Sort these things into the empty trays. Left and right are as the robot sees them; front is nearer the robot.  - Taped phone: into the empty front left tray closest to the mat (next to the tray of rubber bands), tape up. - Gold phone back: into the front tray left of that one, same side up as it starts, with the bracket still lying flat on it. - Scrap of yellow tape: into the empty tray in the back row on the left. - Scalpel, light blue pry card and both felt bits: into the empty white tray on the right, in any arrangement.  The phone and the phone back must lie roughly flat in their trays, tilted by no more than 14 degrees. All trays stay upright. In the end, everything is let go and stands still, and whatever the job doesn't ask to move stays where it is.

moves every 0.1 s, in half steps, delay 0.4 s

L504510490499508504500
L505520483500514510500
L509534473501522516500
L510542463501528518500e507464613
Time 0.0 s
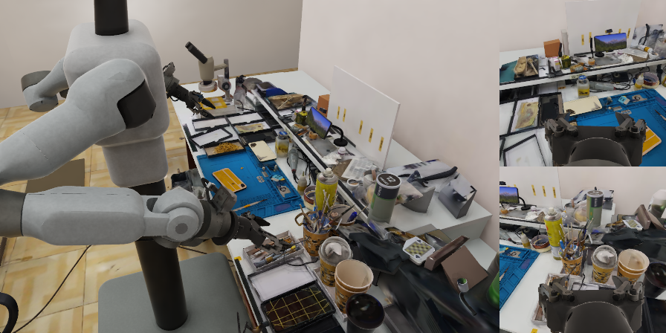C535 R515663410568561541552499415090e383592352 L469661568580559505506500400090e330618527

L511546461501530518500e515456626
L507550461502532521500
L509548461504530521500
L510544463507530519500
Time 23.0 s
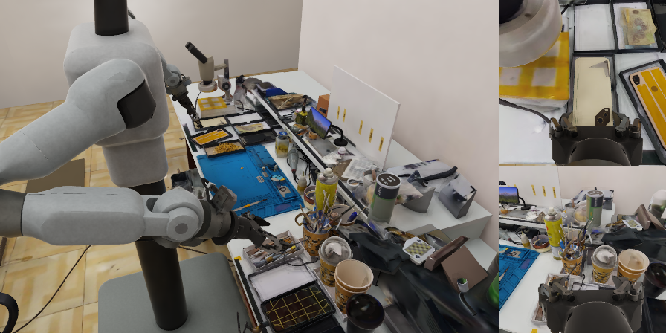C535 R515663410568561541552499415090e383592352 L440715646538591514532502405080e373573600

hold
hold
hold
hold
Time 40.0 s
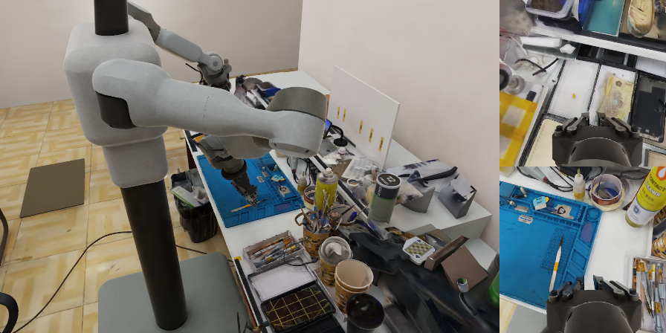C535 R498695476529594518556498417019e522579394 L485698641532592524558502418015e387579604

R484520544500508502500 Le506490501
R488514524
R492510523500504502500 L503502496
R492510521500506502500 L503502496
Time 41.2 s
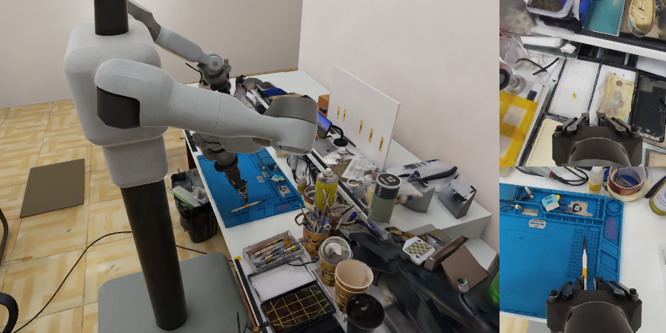C535 R492703493528595513545498411019e523592416 L485698641532592525558502418015e388578604

hold
hold
hold
hold
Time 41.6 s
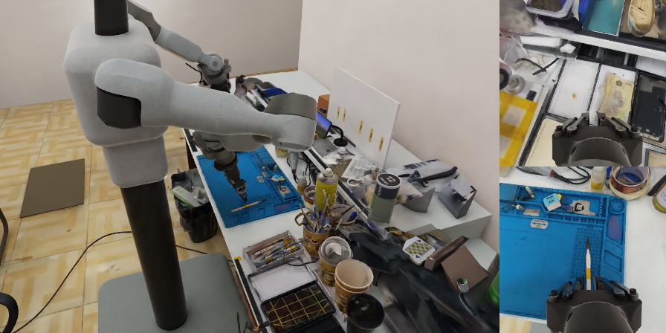C535 R492703495528595512544499410019e523592419 L485698641532592525558502418015e388578604

R504510501
R508520499
R511530498
R508536499
R504530499
R500524498
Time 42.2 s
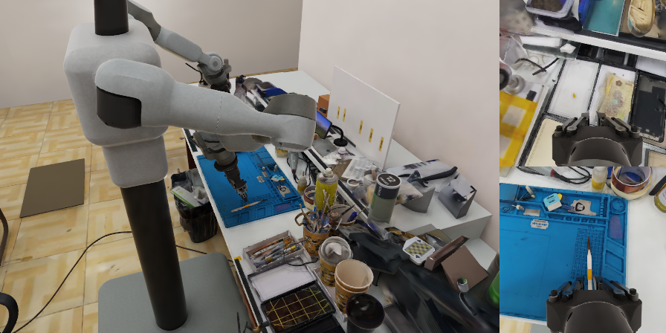C535 R492705495528595512544499410019e523593420 L485698641532592525558502418015e388578604

R500512500500500500487
R500504500500502500487
R498504500500502500492
R496502499
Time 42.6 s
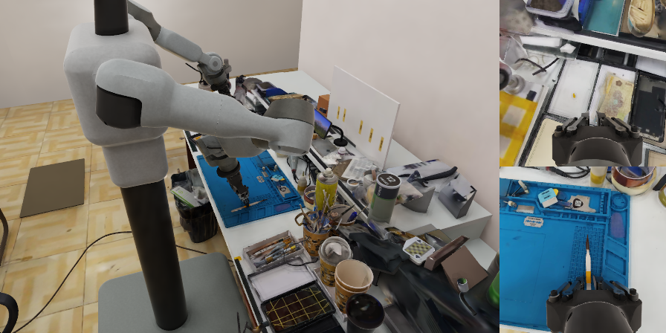C535 R493711495528595512544499410019e522595420 L485698641532592525558502418015e388578604

R496502499
R498502500
R498488498
R498472498
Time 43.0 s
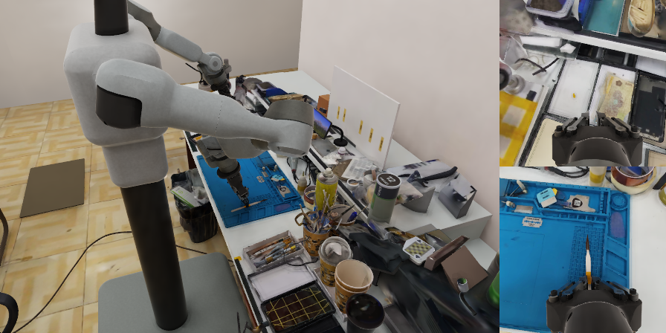C535 R494711495528595512543499410009e522596420 L485698641532592525558502418015e388578604

R500460500
R504458503
R504474503
R504490503
hold
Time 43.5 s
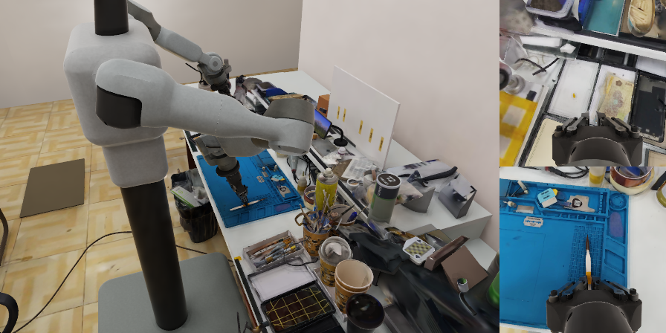C535 R493707495528595512543499410009e522594420 L485698641532592525558502418015e388578604

hold
hold
hold
hold
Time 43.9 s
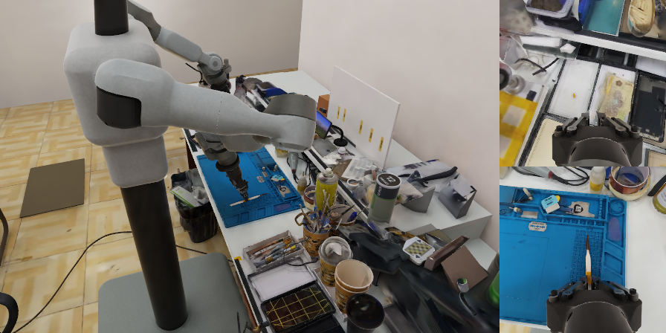C535 R493704495528595512543499410009e523592418 L485698641532592525558502418015e388578604

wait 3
R505492485
R507486471
R512480451
R515478440
R516480432
R512482429
R509486426
R505490426498502500500
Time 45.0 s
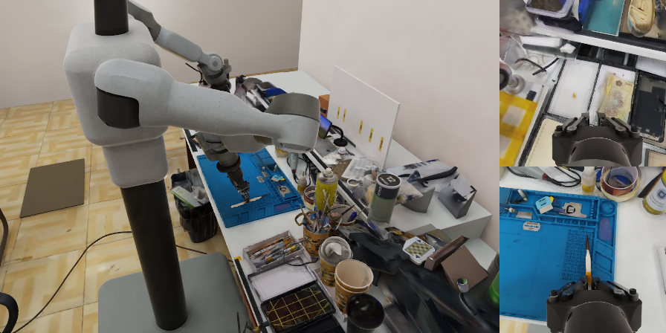C535 R495701487528595512543499410009e523588410 L485698641532592525558502418015e388578604

R501496425
R497498426500502502500
R495500424
R499500423
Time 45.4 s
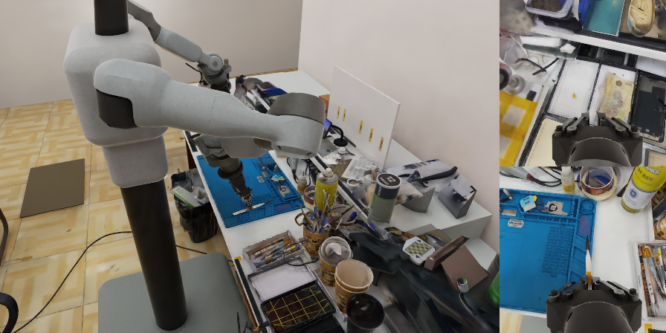C535 R497697473528595512543498410009e522582396 L485698641532592525558502418015e388578604

R501502423500504500500
R505502424
R507502424
R513502425
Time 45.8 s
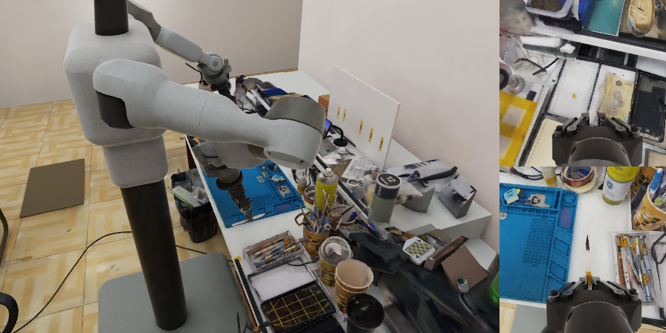C535 R496697459528595512543499410009e517578382 L485698641532592525558502418015e388578604

R519504424
R523506425498506500500
R527506428498506500500
R532508430e414496420
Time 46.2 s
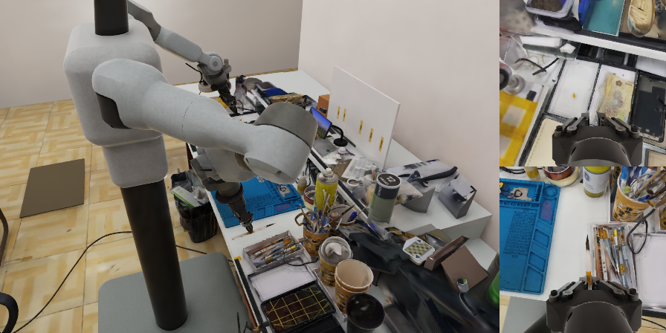C535 R497697445528595512543499410009e509574366 L485698641532592525558502418015e388578604

R537508429e406502421
R537508427500508498500
R524504453500508498500
R521504461500506500500
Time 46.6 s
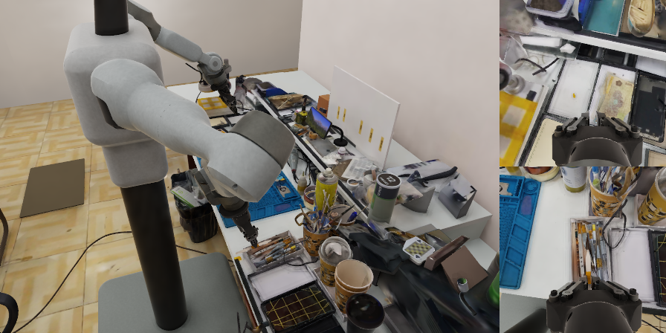C535 R501698432527596512543499410009e496571352 L485698641532592525558502418015e388578604

R519506461
R524506455
R515504472
R512502478
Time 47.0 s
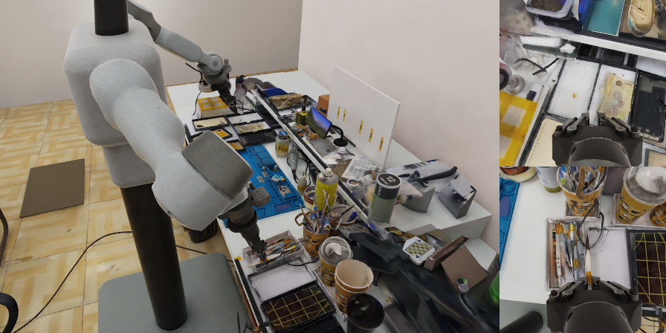C535 R506699423527596511542499409009e481572341 L485698641532592525558502418015e388578604

R510504477
R512504476
R511502482
R511502484
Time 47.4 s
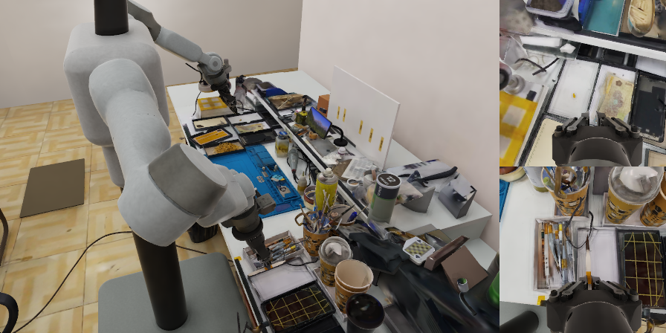C535 R509700417527596511541499409009e473573337 L485698641532592525558502418015e388578604

R511502486
R511502486
R509502485
R508502487
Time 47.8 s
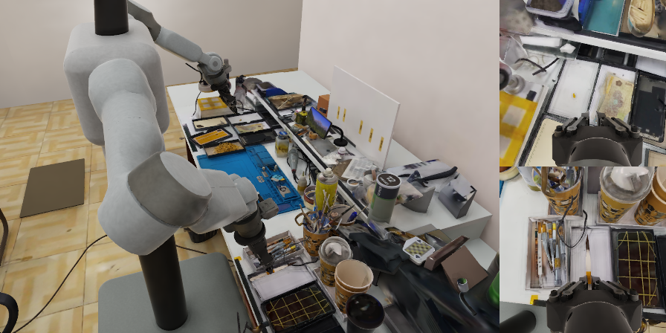C535 R510701413528596511541499409009e468574335 L485698641532592525558502418015e388578604

R505502493
R505500497
hold
hold
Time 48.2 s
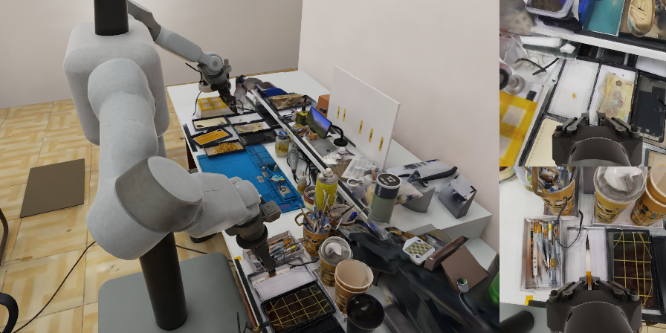C535 R512701411528596511540499409009e465575334 L485698641532592525558502418015e388578604

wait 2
R511508494
R518514491500502500500
R525520486
R520524487
R518522487498502500500
R510518492
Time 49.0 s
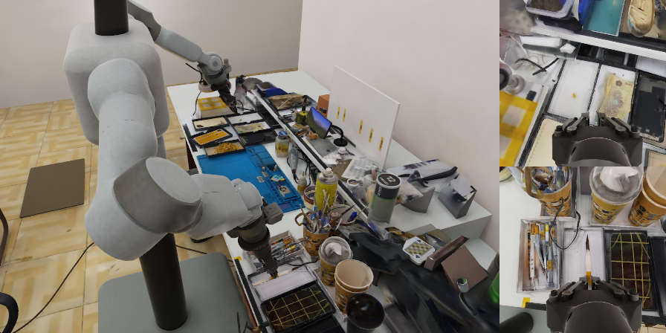C535 R514702410528595511539499408009e466575334 L485698641532592525558502418015e388578604

R501518496
R496518497
R494518497
R496518497
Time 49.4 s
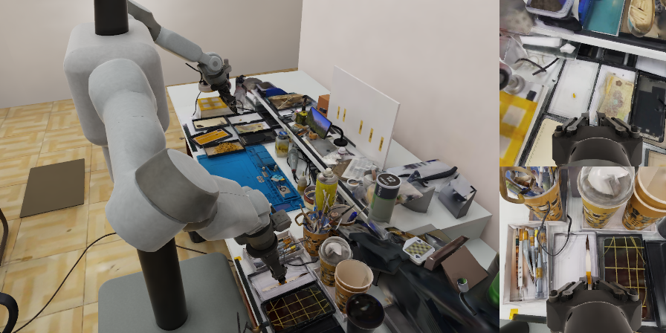C535 R519705408529595510538498408009e472573336 L485698641532592525558502418015e388578604

R494518499
R494516499
R494512499
R494508499500500502510
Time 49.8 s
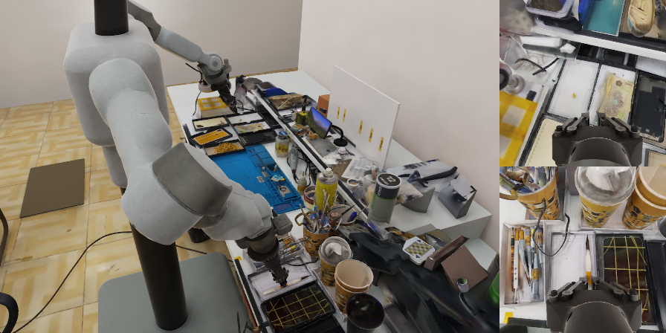C535 R519708408529595510538498408009e476572338 L485698641532592525558502418015e388578604

R494506499500500502510
R496504499500500502508
R496504499
R496502499
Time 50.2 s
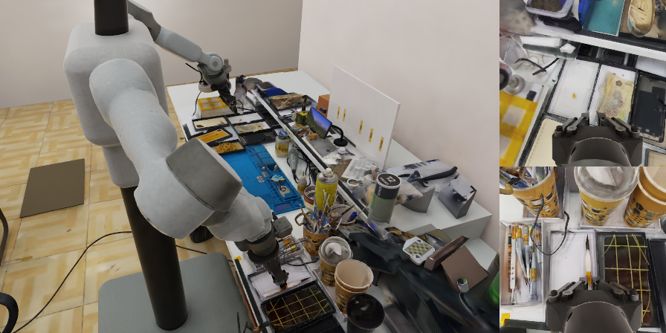C535 R519710408529595510538498408010e479572340 L485698641532592525558502418015e388578604

R496502499
R496502499
R496502499
R496502499
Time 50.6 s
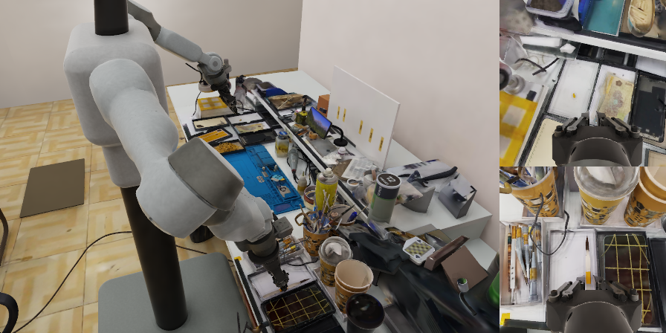C535 R519710408528595510538498408018e479572340 L485698641532592525558502418015e388578604

R496502499
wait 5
R498484500
R496468499
R496450513503494496500
R493440527505488493500
R490452547505486493500
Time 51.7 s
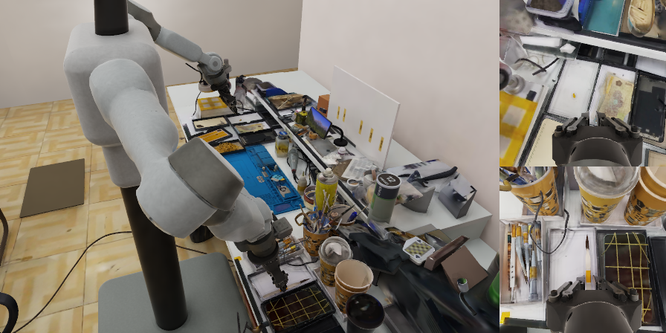C535 R518710407527596510539498408018e476573339 L485698641532592525558502418015e388578604

R485468560505486495500
R482482568503480494500
R480490570503478494500
R474496567503478496500
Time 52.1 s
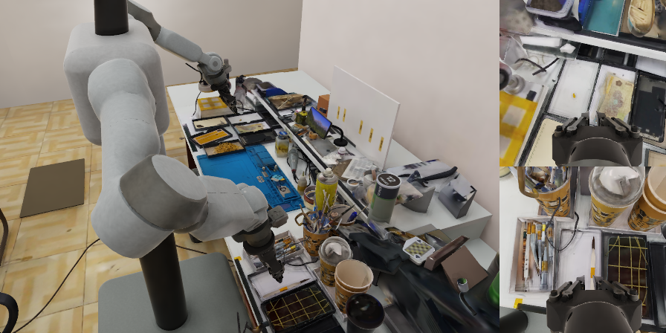C535 R515701411528595513546499411018e468574335 L485698641532592525558502418015e388578604

R474496567503478496500
R476498569501478496500
R476498569500478498500
R477496573502476498500
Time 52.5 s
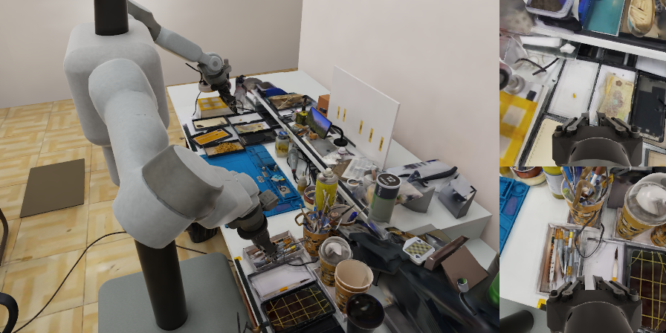C535 R511698424530593519557499418018e476572339 L485698641532592525558502418015e388578604

R483496572505478497500
R487498573505478497500
R487498573503478496500
R494498572503478496500
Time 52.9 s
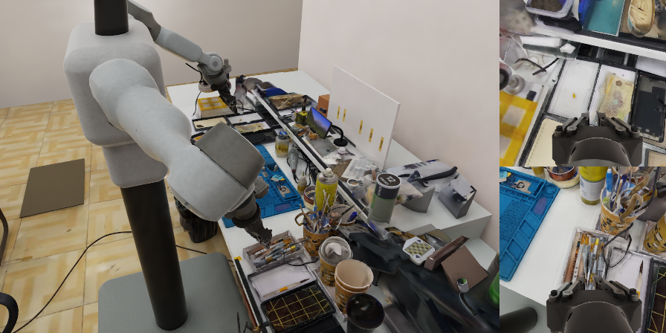C535 R507698437528593525568499426018e491570348 L485698641532592525558502418015e388578604

R496500572503478496500e546512553
R502500573505480497500
R502500573505480497500
R506500572505480497500
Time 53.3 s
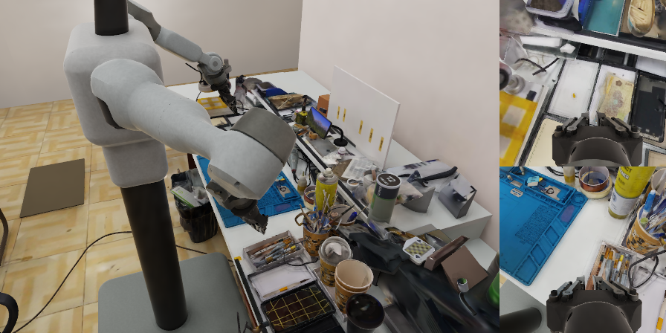C535 R504698450526591531578499437018e502570358 L485698641532592525558502418015e388578604

R505500574505478497500
R508500572505478495500
R510500573505480495500
R508500572505480497500
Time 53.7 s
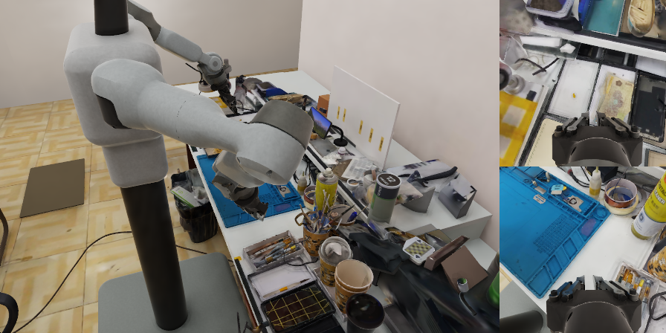C535 R504698464523590538586500448018e510572369 L485698641532592525558502418015e388578604

R508500572505480497500
R510500573505480497500
R508500572505480497500
R510500573505480497500
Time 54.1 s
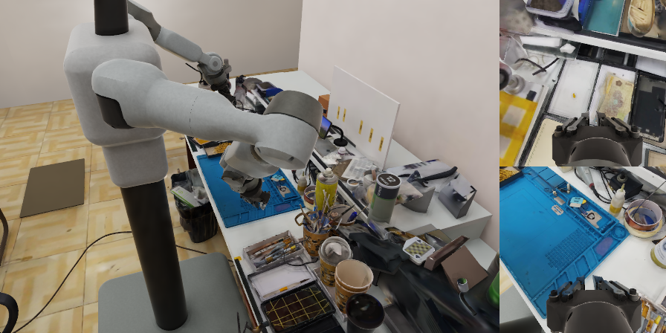C535 R506698478518588544592500461018e517573379 L485698641532592525558502418015e388578604

R508500572504480499500
R510500573505480497500
R509500575505480497500
R507500574504480499500e510514548
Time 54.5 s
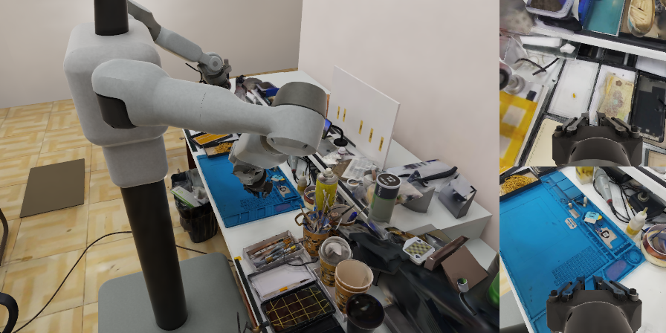C535 R507699491513586549597500474018e521574390 L485698641532592525558502418015e388578604

R509498575505480497500e508514546
R510500573505482497500
R508500572504482499500
R510500573506480499500
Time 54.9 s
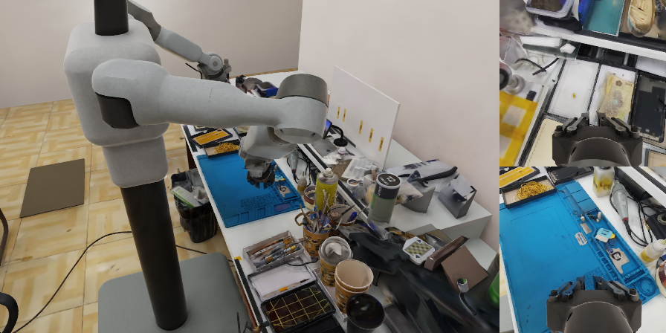C535 R508699505506585552599500489018e524575401 L485698641532592525558502418015e388578604

R511500575506480499500
R510504573504482499500
R507504574504482499500
R506508568504482499500
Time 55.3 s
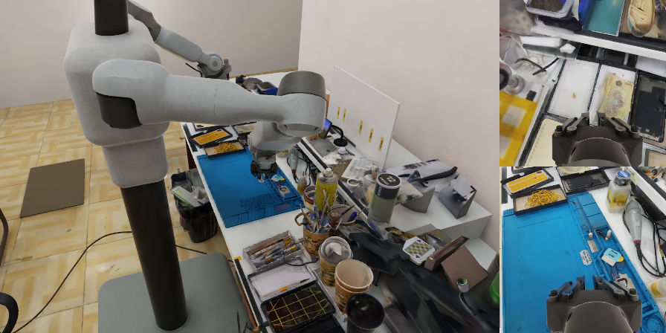C535 R509699518498583556600500503018e525577411 L485698641532592525558502418015e388578604

R508510558504484499500
R506510548504488499500e495530528
R505504529502494498500e497526508
R502504521502496500500
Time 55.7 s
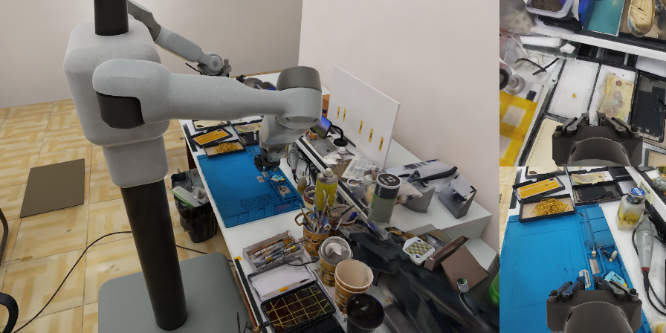C535 R511701531490581557599501516018e525579421 L485698641532592525558502418015e388578604

R504506523502494500500
R506506523
R502504521502496498500
R501504516e496522501
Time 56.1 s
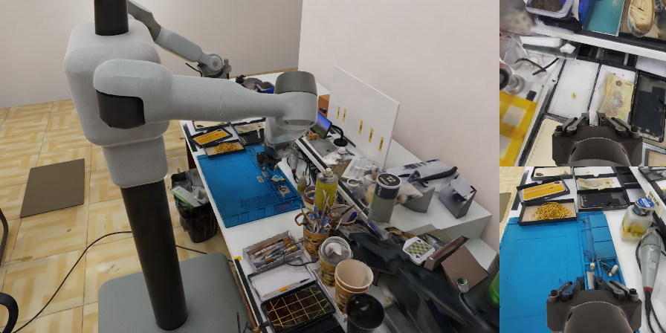C535 R511703537487580558597500522018e524583427 L485698641532592525558502418015e388578604

R504504515502496500500e496526499
R504504515
R508504514502498498500
R502500513
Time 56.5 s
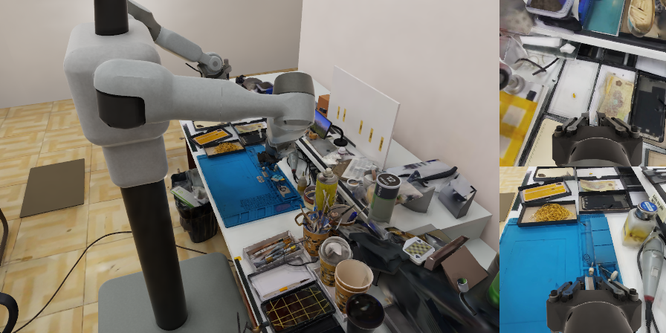C535 R512704541485580558597499526018e524585429 L485698641532592525558502418015e388578604

R501500506
R501498504e499510496
Re499510496
R504498501
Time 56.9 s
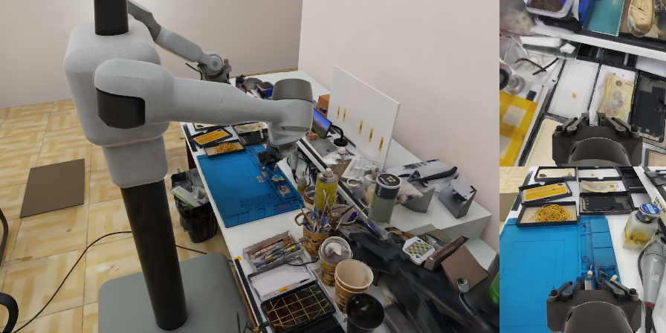C535 R512705543484579559596500527018e523588430 L485698641532592525558502418015e388578604

R506500499
R506500499
R506498501
R504498501
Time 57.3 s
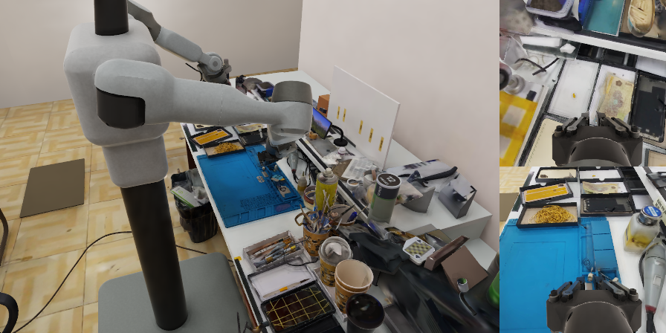C535 R512705544483579559596500528018e523589430 L485698641532592525558502418015e388578604

R504498501
R504498501
R504498501
R504498501
R504500499
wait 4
R501508506500504500500
R500516512500510500500
R494526511500510502500
R490530510500506502500
R495526507e490536498
R495520505e491534494
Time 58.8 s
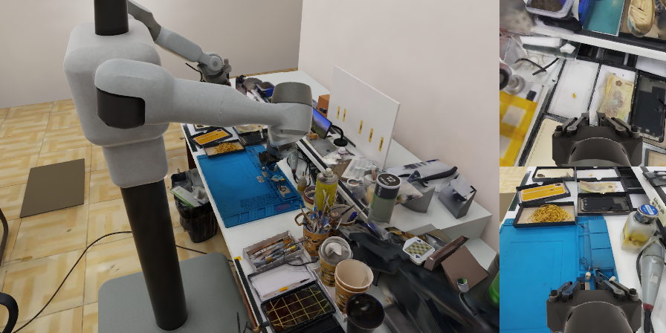C535 R513706545487579559597499524018e522591430 L485698641532592525558502418015e388578604

R495510503502500502490
R500504498500500502490
R502500500500500500494
hold
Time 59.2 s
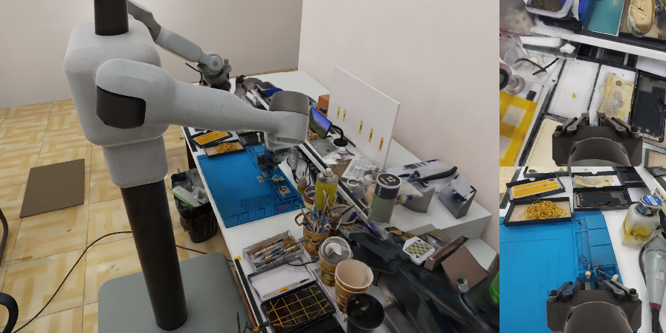C535 R512711546488579560598499522018e521596430 L485698641532592525558502418015e388578604

hold
hold
R500484500
R500470500
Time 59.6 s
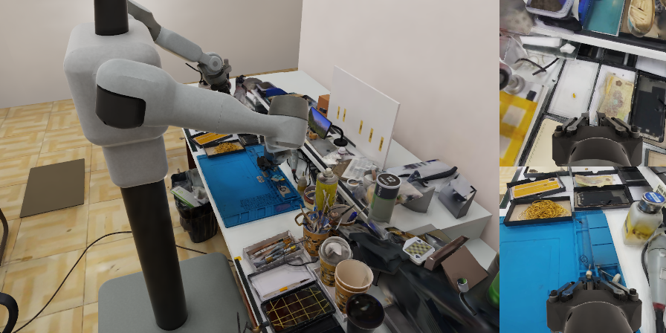C535 R512712546487579560598500522011e521597430 L485698641532592525558502418015e388578604

R499458504
R502456502
R502472502e503496484
R502488502e500504490
R496498499
R494500499
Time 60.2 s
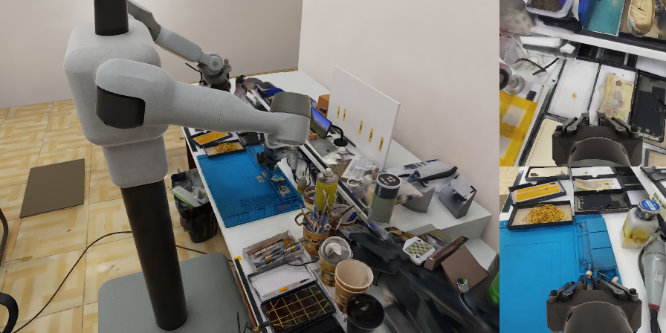C535 R512706546487580559598500522011e522595428 L485698641532592525558502418015e388578604

R496500499
R496500499
R496500499
R496500499
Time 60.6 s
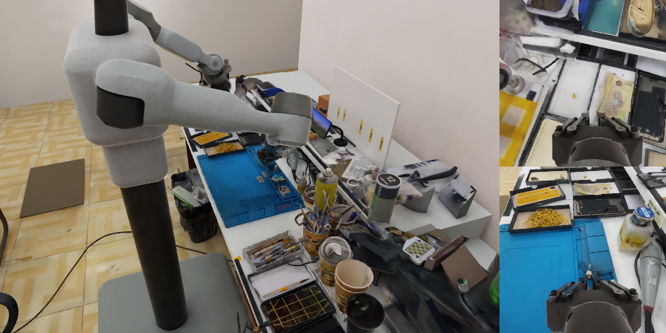C535 R513704546488579560598499521011e522594427 L485698641532592525558502418015e388578604

R496500499
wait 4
R501494484
R502488468
R509480449500504500500
R511476437
R508480428
R509484426500504498500
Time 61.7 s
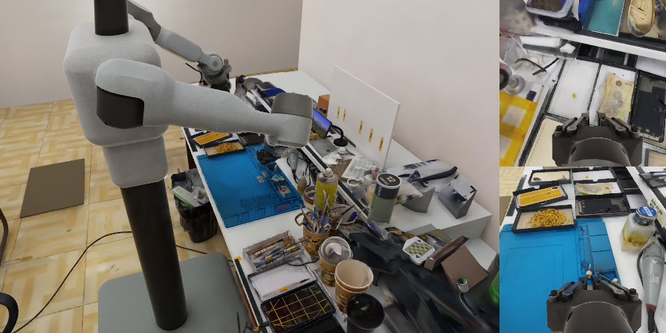C535 R511703543487579559598500522011e522593423 L485698641532592525558502418015e388578604

R507486426
R503490425
R505494426500504500500
R502496427
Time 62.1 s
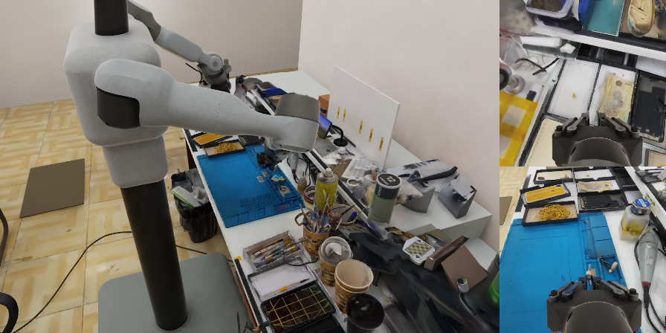C535 R512700530488579560598500519011e523589411 L485698641532592525558502418015e388578604

R499498425
R500498427498504498500
R501498425
R498498427e476492429
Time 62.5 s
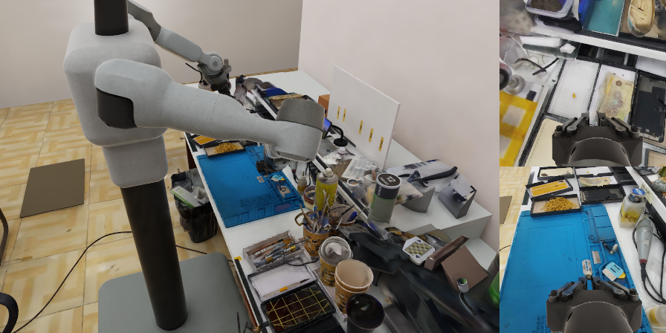C535 R511698516488579560598501518011e522586398 L485698641532592525558502418015e388578604

R499498425500504500500e472492428
R498500427
R497500424
R501498425500504498500
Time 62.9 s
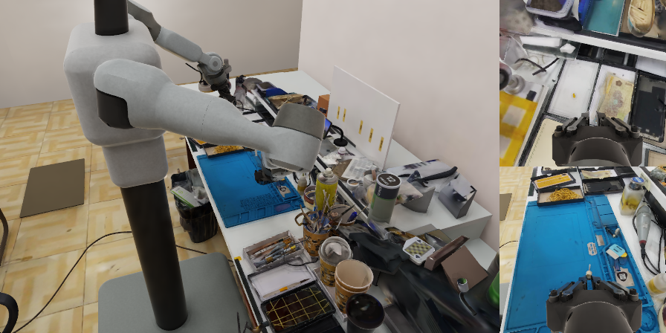C535 R510698501490580560598500517011e518583386 L485698641532592525558502418015e388578604

R499498425
R498498427
R498498427500504500500
R500498427
